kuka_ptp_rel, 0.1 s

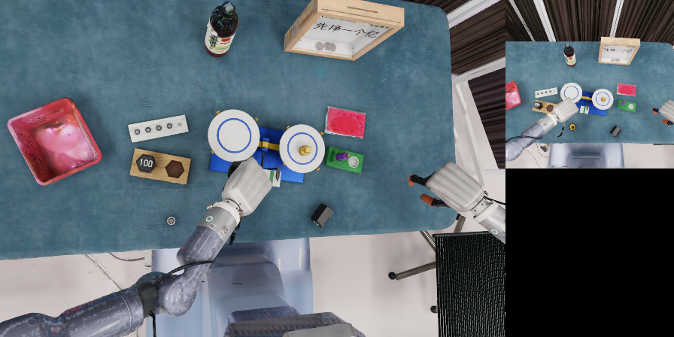R joints 55 -60 -53 -76 -88 91 16, 325 -375 151, -18 19 -97, 72 69 0, 36, tips -14 94 125, -27 130 139, -29 76 89, -43 78 74, -58 79 61. L joints -44 -72 -22 -119 35 35 82, 343 80 132, -10 -7 -99, 60 -80 0, 18, tips 4 97 116, 25 115 141, 23 80 76, 40 82 68, 57 81 60. Camera 350 246 894, 5 -25 -97, -3 -97 25

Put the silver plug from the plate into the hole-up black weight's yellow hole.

R: GRIP(39.5)
L: PTP_REL {A1 1.69, A2 -1.87, A3 1.74, A4 -1.00, A5 1.97, A6 2.08, A7 1.28}
L: GRIP(0.0)
